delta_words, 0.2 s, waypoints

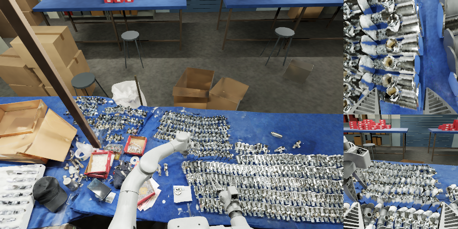R 271 1101 412, -6 36 93, 100 0 7, 119. L 76 1265 661, 9 97 21, -16 22 -96, 70. Camera 1301, -2 77 63, 100 3 0

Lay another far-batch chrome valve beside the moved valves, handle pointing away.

L right 3 cw 1 close 35
